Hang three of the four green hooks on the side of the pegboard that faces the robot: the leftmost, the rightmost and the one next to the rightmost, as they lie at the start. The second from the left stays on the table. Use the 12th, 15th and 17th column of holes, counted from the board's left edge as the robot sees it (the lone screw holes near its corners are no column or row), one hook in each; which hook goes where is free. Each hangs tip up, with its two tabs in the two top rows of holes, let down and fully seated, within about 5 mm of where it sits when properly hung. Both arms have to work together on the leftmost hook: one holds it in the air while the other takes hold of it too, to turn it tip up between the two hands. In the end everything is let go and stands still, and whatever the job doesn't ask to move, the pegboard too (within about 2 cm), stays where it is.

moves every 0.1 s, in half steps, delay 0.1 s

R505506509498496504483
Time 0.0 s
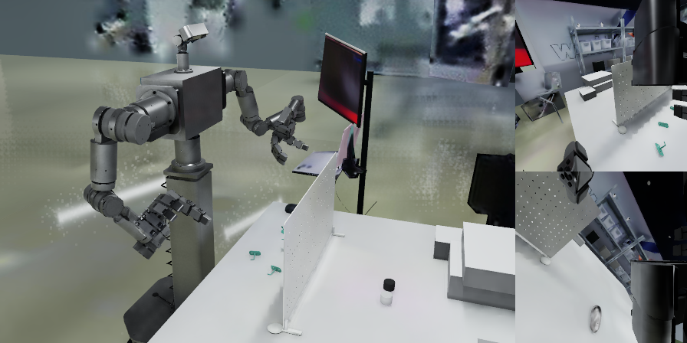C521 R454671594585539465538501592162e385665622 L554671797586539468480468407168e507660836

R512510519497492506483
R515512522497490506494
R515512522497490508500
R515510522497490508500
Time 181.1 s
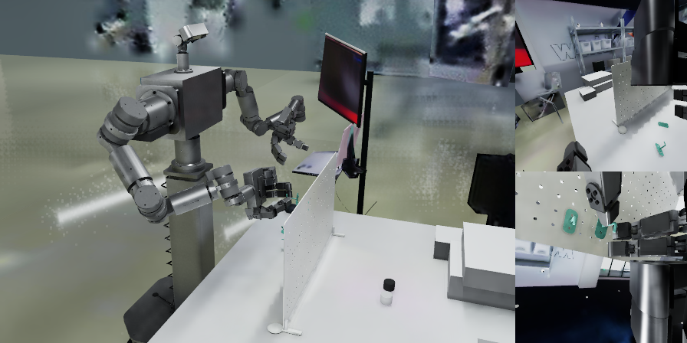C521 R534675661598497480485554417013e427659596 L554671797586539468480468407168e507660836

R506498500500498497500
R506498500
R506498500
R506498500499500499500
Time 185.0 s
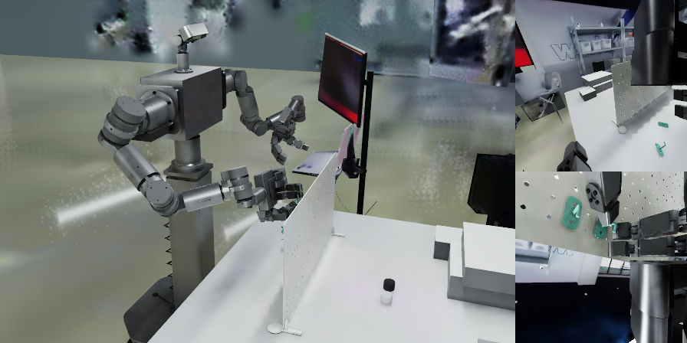C521 R543676659598493481488553416013e435656600 L554671797586539468480468407168e507660836

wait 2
R501496499
R506492497
R504494499
hold
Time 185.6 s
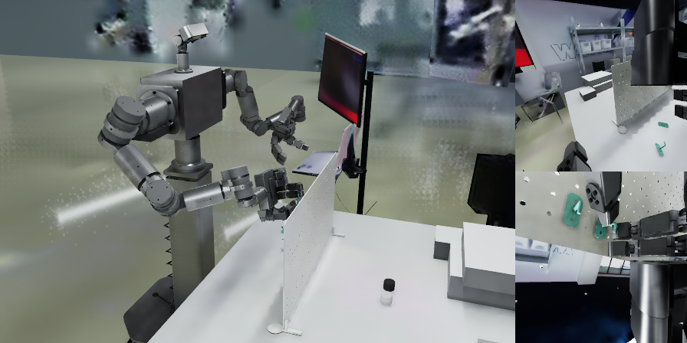C521 R543675658598492482488553416013e436655600 L554671797586539468480468407168e507660836

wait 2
R501500499
R503500497
R504500499
R504500499
R504500499
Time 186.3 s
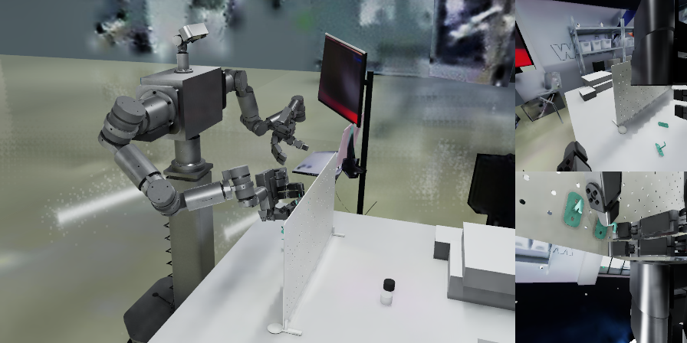C521 R544675658598493481488553416013e436655600 L554671797586539468480468407168e507660836

R504500499
hold
hold
hold
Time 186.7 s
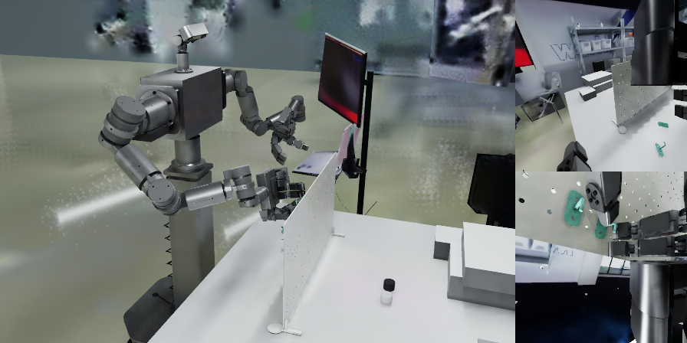C521 R545674658598493481488554416013e437655600 L554671797586539468480468407168e507660836

hold
R501500499
R504500499
R504500499
R504500499
R506500497
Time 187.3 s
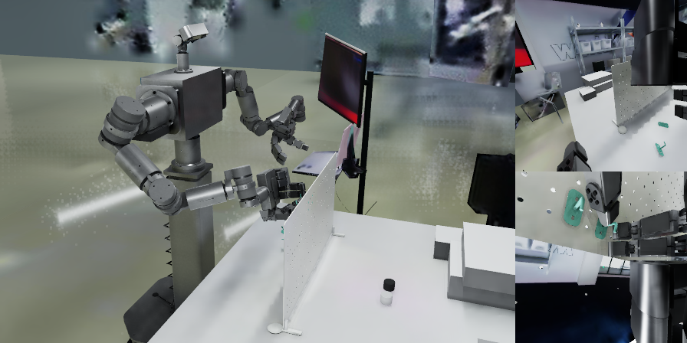C521 R545674658598493482488554416013e437654600 L554671797586539468480468407168e507660836

R504500499
hold
hold
hold
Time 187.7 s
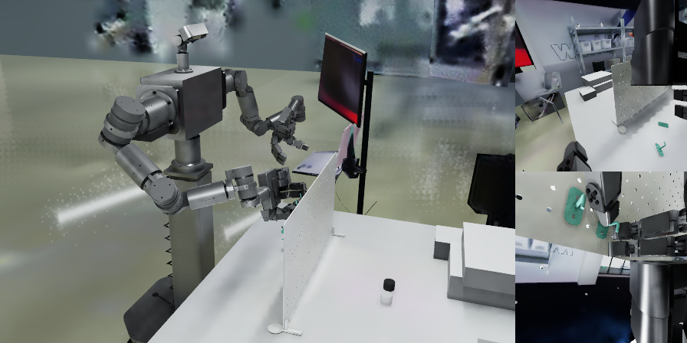C521 R546674657598493481488554417013e438654600 L554671797586539468480468407168e507660836

hold
R501502499
R501504499
hold
R501504499
R503504497
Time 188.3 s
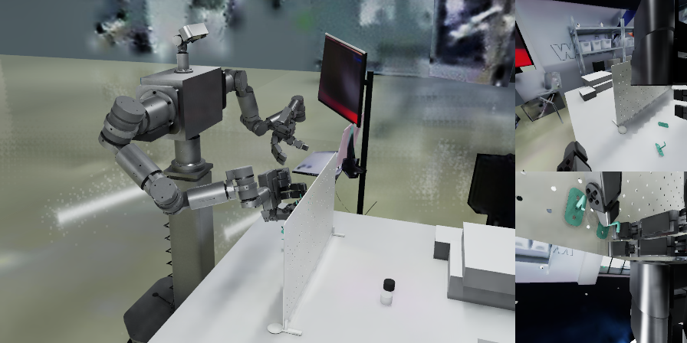C521 R546675657598492481488554417013e438654601 L554671797586539468480468407168e507660836

hold
R501502501
R501504501
Re501504513
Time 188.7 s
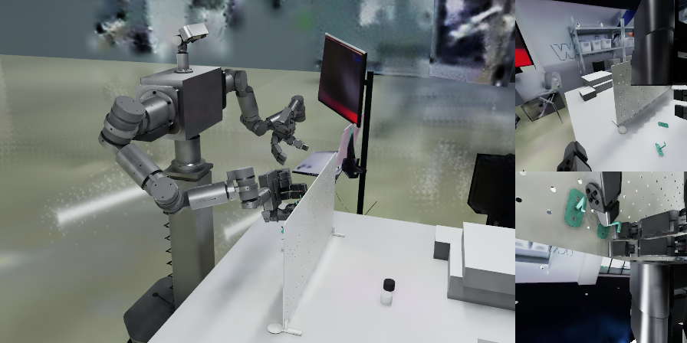C521 R547675657598492481488554417013e439654601 L554671797586539468480468407168e507660836

Re501504513
hold
hold
hold
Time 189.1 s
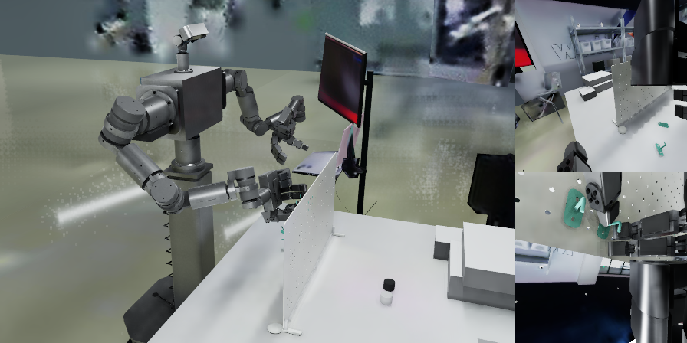C521 R547675657598492481488554416013e439654602 L554671797586539468480468407168e507660836

hold
hold
R500502500
R500504500
R500504500
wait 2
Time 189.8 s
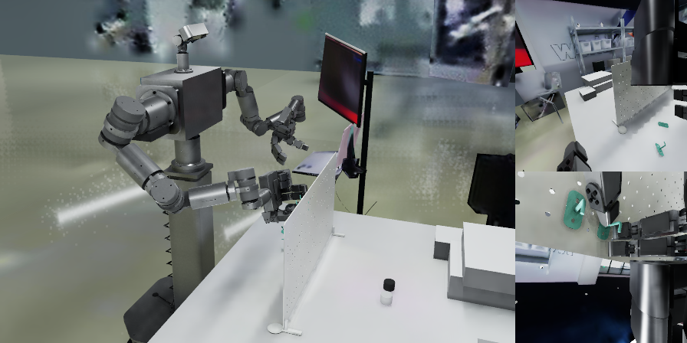C521 R547676657598492481488554416013e439654603 L554671797586539468480468407168e507660836

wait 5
R499500501
R496500501
hold
R497500500
R496500501
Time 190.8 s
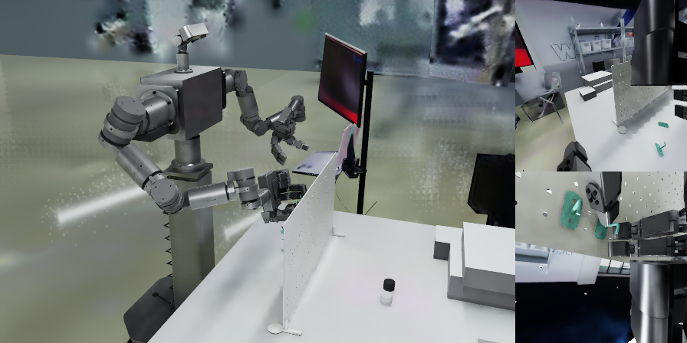C521 R546676658598492482489554416013e438655603 L554671797586539468480468407168e507660836

hold
hold
hold
hold
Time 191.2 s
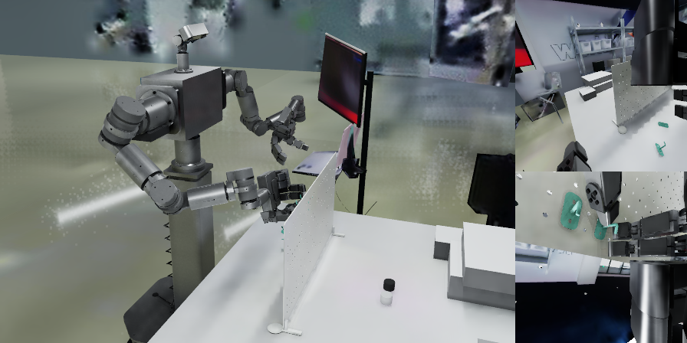C521 R546676658598492482489554416013e438655603 L554671797586539468480468407168e507660836

hold
R500500500500500500508
R500500500500500500508
hold
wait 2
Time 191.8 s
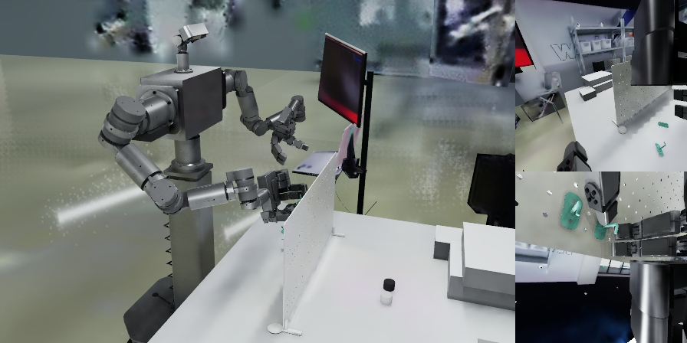C521 R546676658598492482489554416022e438655603 L554671797586539468480468407168e507660836

hold
R500500500500500500513
R499500501500500500513
R491500503
R486500505
R481500506
